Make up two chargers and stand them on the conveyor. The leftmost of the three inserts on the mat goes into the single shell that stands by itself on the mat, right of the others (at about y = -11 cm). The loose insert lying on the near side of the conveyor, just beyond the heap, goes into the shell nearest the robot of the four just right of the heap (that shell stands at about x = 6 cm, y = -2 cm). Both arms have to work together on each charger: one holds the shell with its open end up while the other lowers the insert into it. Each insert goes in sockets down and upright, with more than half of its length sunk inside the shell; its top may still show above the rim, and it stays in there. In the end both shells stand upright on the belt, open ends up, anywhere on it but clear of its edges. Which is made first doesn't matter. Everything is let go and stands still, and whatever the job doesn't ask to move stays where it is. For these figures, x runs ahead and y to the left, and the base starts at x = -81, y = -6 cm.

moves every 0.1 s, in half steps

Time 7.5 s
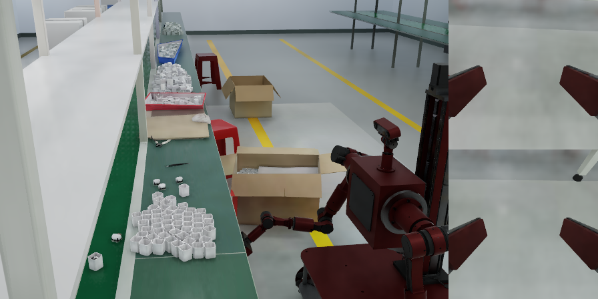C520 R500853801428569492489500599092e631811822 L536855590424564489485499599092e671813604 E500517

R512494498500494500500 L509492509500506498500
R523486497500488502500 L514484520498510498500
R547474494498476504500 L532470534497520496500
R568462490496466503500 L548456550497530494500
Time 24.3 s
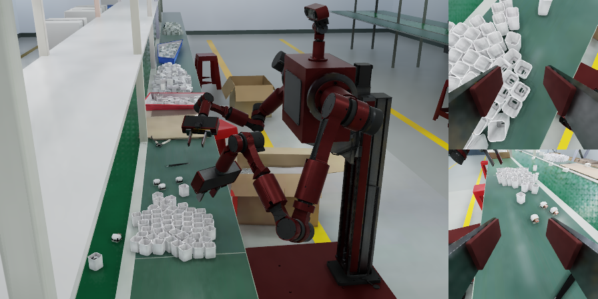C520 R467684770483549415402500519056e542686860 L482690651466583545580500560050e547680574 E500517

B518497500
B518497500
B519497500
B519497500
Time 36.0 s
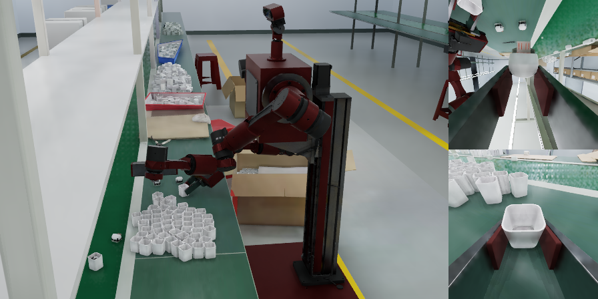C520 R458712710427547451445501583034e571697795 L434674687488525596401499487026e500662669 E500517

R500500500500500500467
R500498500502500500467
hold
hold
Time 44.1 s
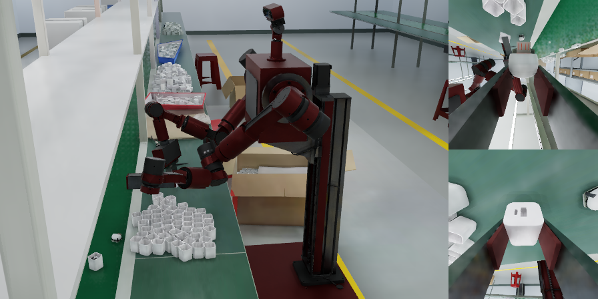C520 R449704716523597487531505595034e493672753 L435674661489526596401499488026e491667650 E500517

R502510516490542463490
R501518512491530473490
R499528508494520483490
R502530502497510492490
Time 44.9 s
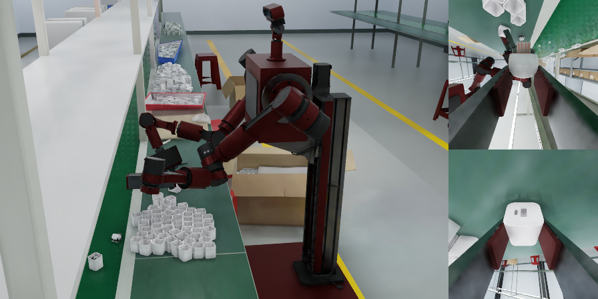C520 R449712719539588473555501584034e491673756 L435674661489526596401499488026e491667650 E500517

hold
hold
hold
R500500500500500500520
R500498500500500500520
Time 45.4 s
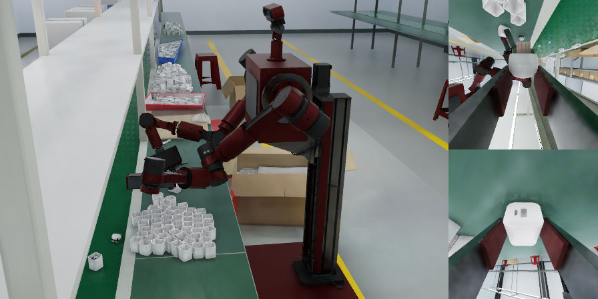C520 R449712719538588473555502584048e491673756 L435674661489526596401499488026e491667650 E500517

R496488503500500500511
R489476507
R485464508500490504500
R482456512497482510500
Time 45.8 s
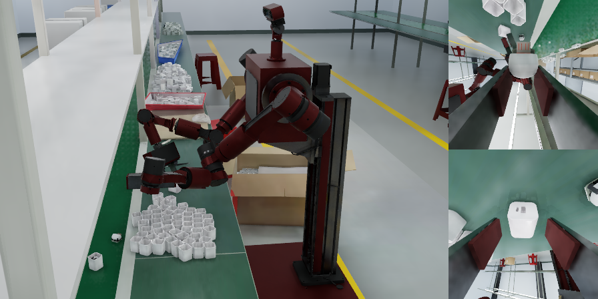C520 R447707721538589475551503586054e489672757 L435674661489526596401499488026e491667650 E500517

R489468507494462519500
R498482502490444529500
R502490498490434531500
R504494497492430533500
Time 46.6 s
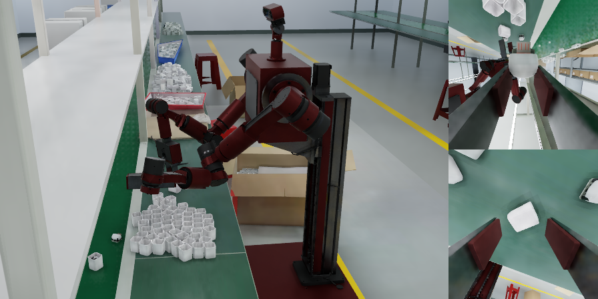C520 R447702720512599492447513584054e486677764 L435674661489526596401499488026e491667650 E500517

R506496497507426523500
R504496498509424523500
R504496498512424520500
R504496498516426518500e485496510
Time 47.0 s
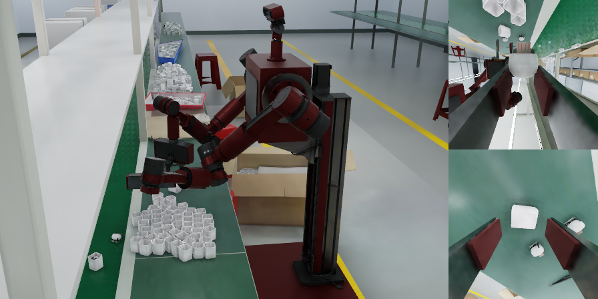C520 R449702719497600503408496538054e482677768 L435674661489526596401499488026e491667650 E500517

R504494497518424516500e483492508
R506494497520424515500
R504494497525426513500
R504494497527426511500
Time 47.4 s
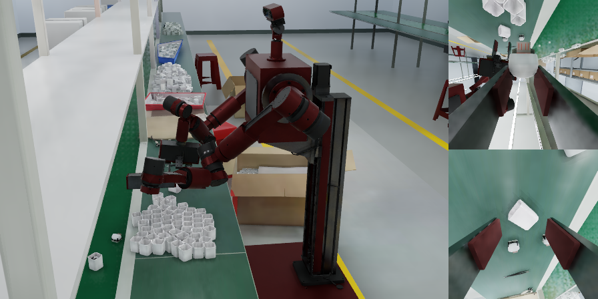C520 R450701718481597513404485478054e477675770 L435674661489526596401499488026e491667650 E500517

R504492497529428508500
R504494498532428506500
R504494498534432504500
R502492496534436504500e492482485
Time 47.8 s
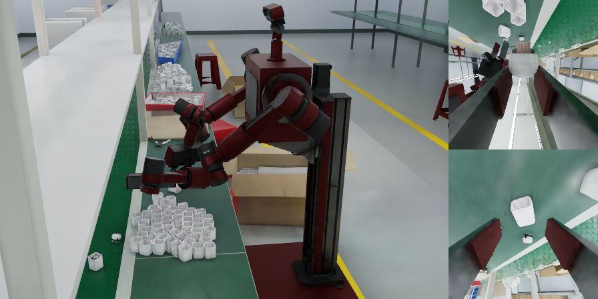C520 R451700718467592523431493428054e472670770 L435674661489526596401499488026e491667650 E500517

R502494496524454503500e504494486
R504498498516474502500
R502498498508488501500
hold
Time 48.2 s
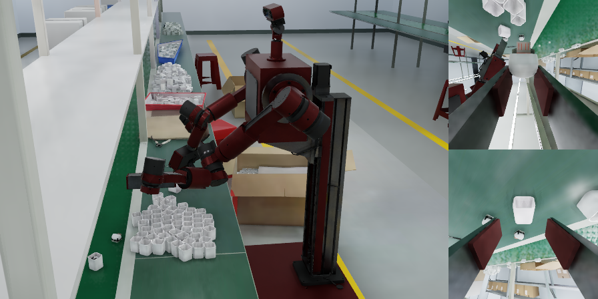C520 R451700717462589525446501416054e472669768 L435674661489526596401499488026e491667650 E500517

hold
hold
R496508502
R494516503
R489532507
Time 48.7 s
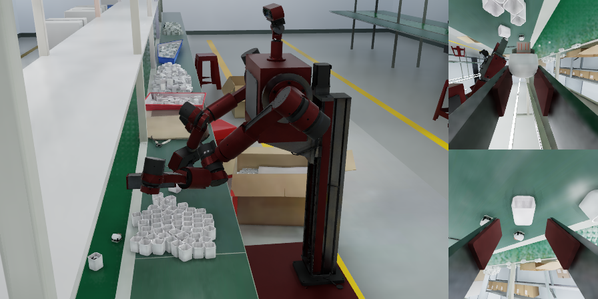C520 R450702718462589525446501416054e472670769 L435674661489526596401499488026e491667650 E500517

R487546510500502500500e528536516
R487544510e533538514
R491540509
R493524507
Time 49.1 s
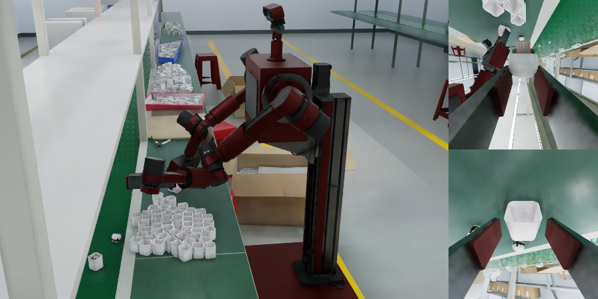C520 R448711719462589526445500417054e476676772 L435674661489526596401499488026e491667650 E500517

R495512505
R498506502500500500460e512510499
R500502500500500500460e512508497
R500500500500502500467
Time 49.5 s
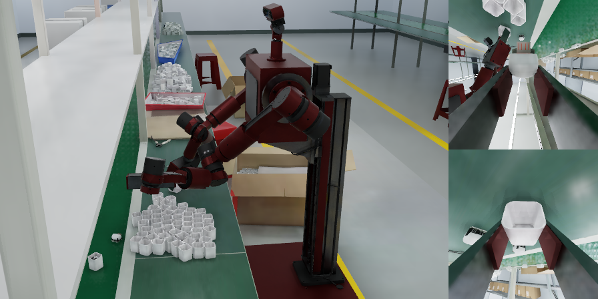C520 R447712720462589526445501417034e478677773 L435674661489526596401499488026e491667650 E500517

R500498500500500500467
R500498498500500500467
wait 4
R500490500
R500482500
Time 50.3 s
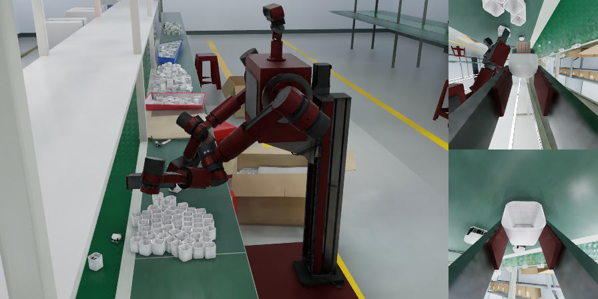C520 R447711720462589526444501417034e477677772 L435674661489526596401499488026e491667650 E500517

R500470500496502498490
R500460500493504493490
R502464500484512482490
R502470498477520473490e507498493
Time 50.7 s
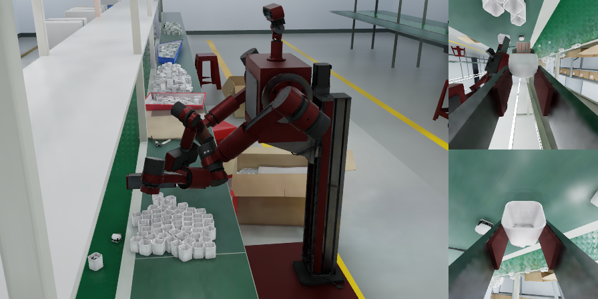C520 R447704720472594520439499421034e476675771 L435674661489526596401499488026e491667650 E500517

R502480498472524466490e513504495
R504488497466528462490
R501490494462528463490
R499490490460528465490
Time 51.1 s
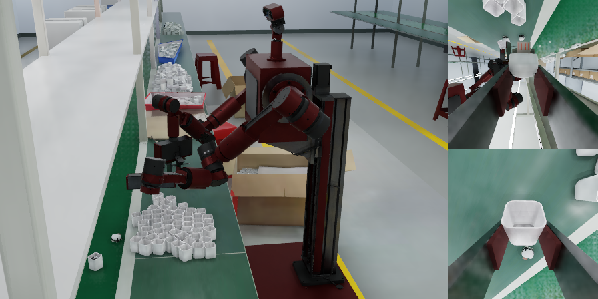C520 R448700719501600496424499435034e478676772 L435674661489526596401499488026e491667650 E500517

R495490487460528467490
R492492485457528471490
R489492478455528472490 L498500516
R487492474455528474490 L499500528
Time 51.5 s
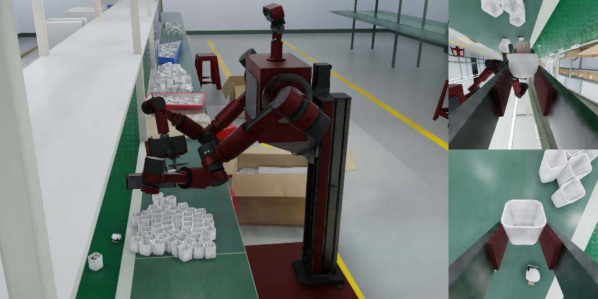C520 R445698714518590461411498454034e483680774 L434674662488526596401499488026e492667651 E500517

R480492465452528478490 L500498552
R475492457450528480490 L497498574
R468494448450528482490 L497498588
R461494439450528484490 L499498595
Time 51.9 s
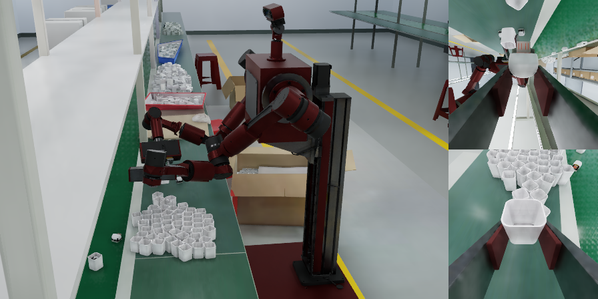C520 R438696704518566427403498475034e492685774 L434674678488526596401499488026e497665662 E500517

R465496443459522489490 L497498588
R470496452467518492490 L498500582
R482496470479512493490 L498508564e527500529
R494500485488506497490 L498514548e522508515
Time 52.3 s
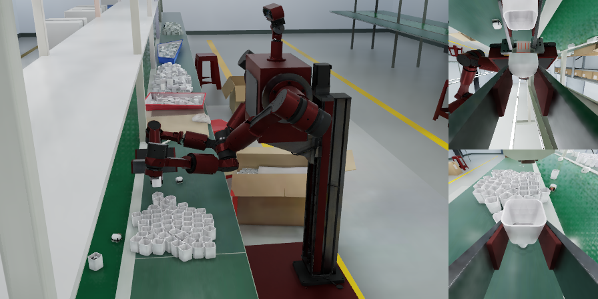C520 R433696696511548413401500487034e497686771 L433675694488526596401499488026e502663671 E500517

R499500494 L499520528
L498522514
L499516506
L500510502
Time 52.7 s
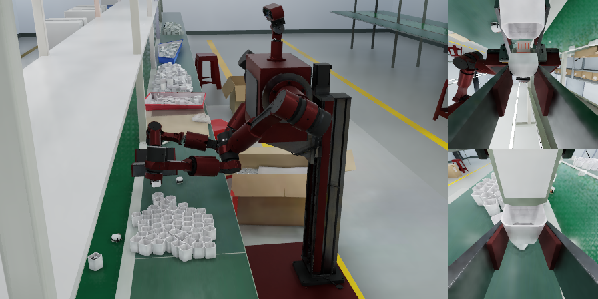C520 R433696695511547412401500488034e498686771 L432678697488526596401499488026e504665672 E500517

L500504500
hold
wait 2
L500504502496500498490
L500508504493500495490
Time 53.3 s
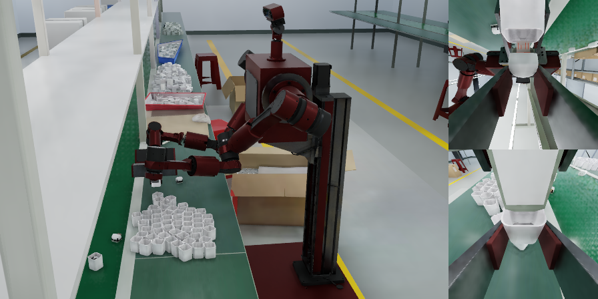C520 R433696695511547412401500488034e498686771 L432680697488528595401500488026e505665672 E500517

L500514502495500495490
L500518500497500496490
L500520500
L500524500
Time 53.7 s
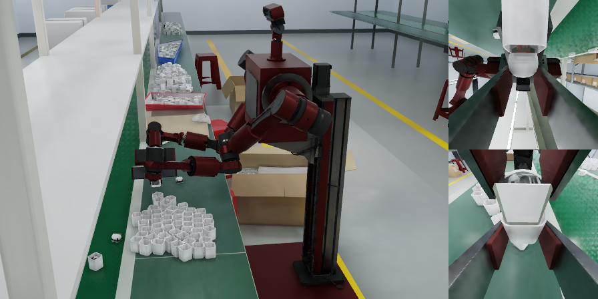C520 R433696695511547412401500488034e498686771 L432683698489530595401502488026e505666672 E500517

L500520500e510520487
L500514500e508518487
L502508498
hold
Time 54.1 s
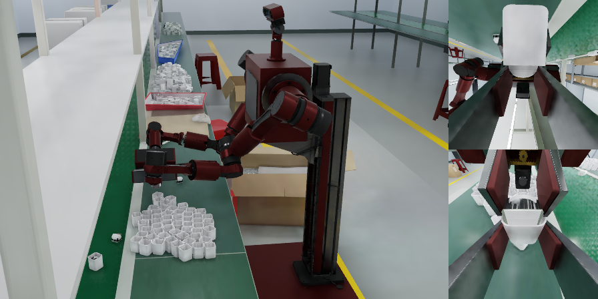C520 R433696695511547412401500488034e498686771 L433686698489530595401503488026e506668670 E500517

hold
hold
R500500500500502500490 L500498500500500500518
R500498500500506500490 L500498500500500500518
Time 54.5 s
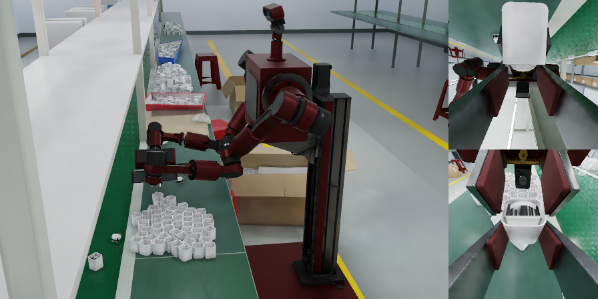C520 R433696695510546412401500489034e499687770 L433686698489530595401503488040e506668670 E500517

R500498500500512500490 L501490494500500500509
R498500500500516500490 L501480488
R492502503500520500490 L504468466
R485500504500522500490 L507458446
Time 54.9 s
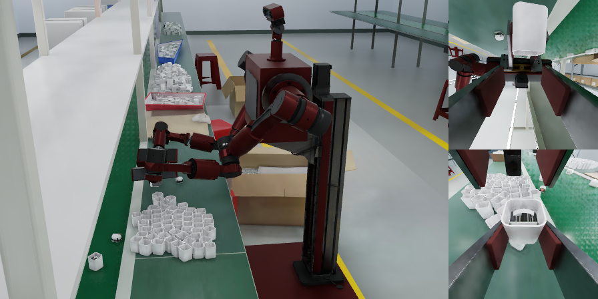C520 R431696696498546411400500502034e505688769 L433681693489530595401503488044e504668668 E500517

R460502513500522500490 L505466440
R437504525500522500490 L505474438
R413506534500524500490 L503484458
R399508538500524500490 L501492478
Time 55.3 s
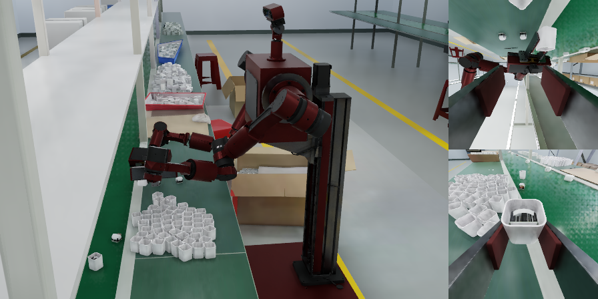C520 R416697701483546413402500519034e503688770 L434677682489530595401502487044e500668663 E500517

R394516542500522500490 L501498490
R396524540500522500490
R405534539500522500490
R411544536500522500490
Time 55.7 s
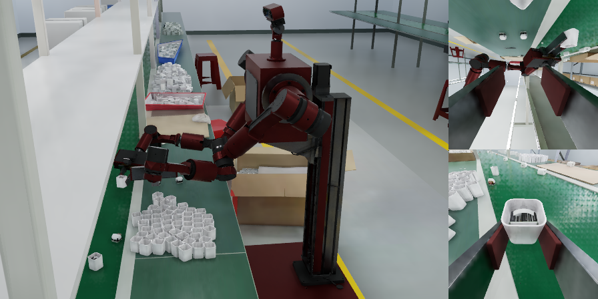C520 R394704709469546417406501535034e494686774 L434677682489530595401503488044e500668663 E500517

R432546526500516500490
R451544518500510500490
R474538511500506500490
R491528505
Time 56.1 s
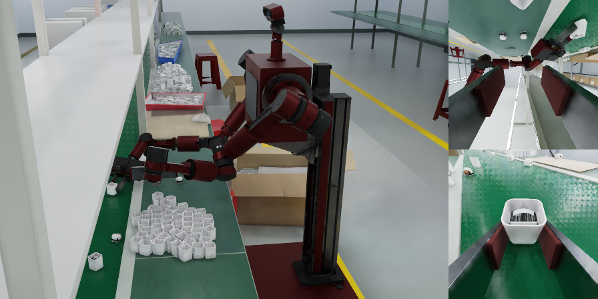C520 R385713713463546419409500542034e491685777 L434677682489530595401503488044e500668663 E500517

R498516502
R500508502
hold
hold
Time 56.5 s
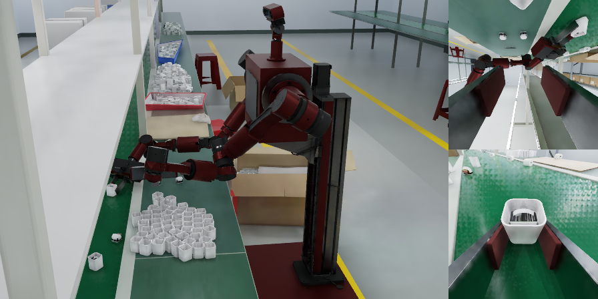C520 R385714713463546419409500542034e491685777 L434677682489530595401503488044e500668663 E500517

hold
hold
R500500500502502500522 L497500494497504508500
R500500500502502500522 L494502487494508515500
R500498502500502500512 L487506474490514531500
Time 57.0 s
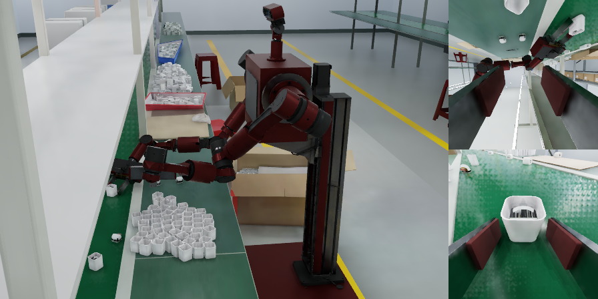C520 R385714713462546420409500542056e492685777 L434677679490532594401492492044e499669659 E500517

R500496502500504500500 L481508461487520545500
R503490508500506500500 L478510451482524550500
R506484515500506500500 L476510447481526556500
R511476522500506500500 L474512447481526556500
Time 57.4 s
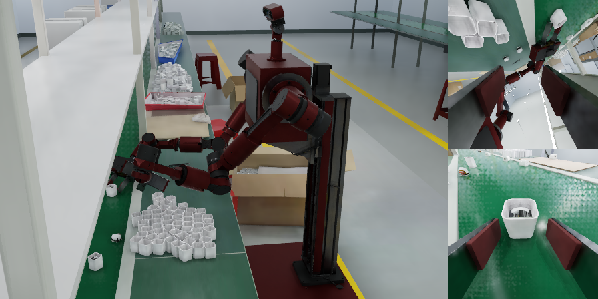C520 R386712716459546421411500546056e494687776 L429679669493541591413454515044e495674644 E500517

R515470528500506500500 L474512447479526556500
R521470525500506500500 L475512445481526556500
R528470518500506500500 L475512445481528556500
R543470507500506500500 L476514449479532554500
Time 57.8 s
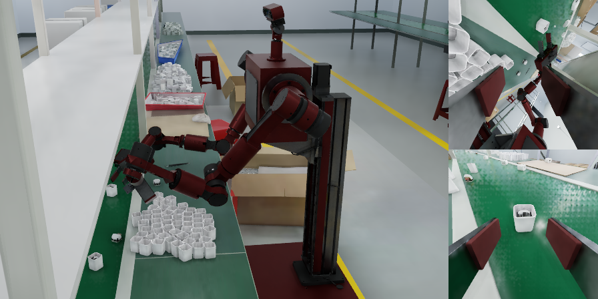C520 R391705720456546423413500550056e501689775 L423682658492551586447425540044e492676628 E500517

R554472501500506500500 L478514451480534550500
R561472495500506500500 L478514451482538546500
R565472494500508500500 L480516453481542544500
R566476490500506500500 L480516453479544544500
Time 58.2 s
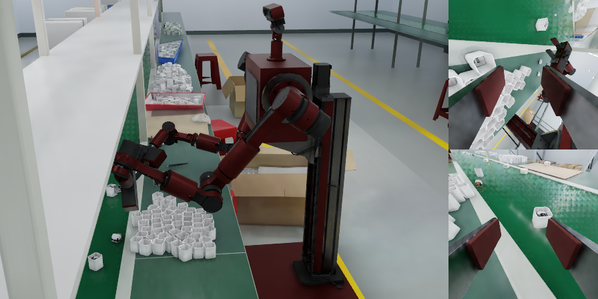C520 R404699720452546425416500554056e514691770 L419686648498561579493421561044e488673613 E500517

R566478488500506498500 L478516453479544544500
R565484482500506498500 L477514455481546542500
R564490474500506500500 L481516455481546540500
R562492469500506500500 L481516457483548538500
